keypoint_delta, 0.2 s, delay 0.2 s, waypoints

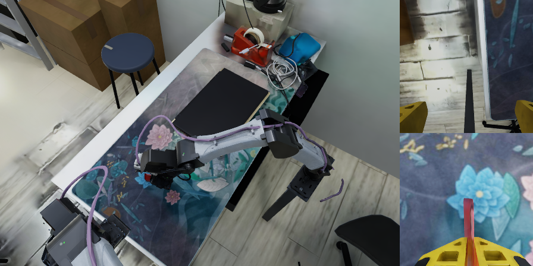R -150 842 307, -49 87 8, 24 4 97, 4. L -239 711 81, -11 99 9, 62 0 78, 76. Camera 899, 0 87 50, 100 0 0

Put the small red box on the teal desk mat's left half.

R494511497498498507496497498 L499500499498500499504502506
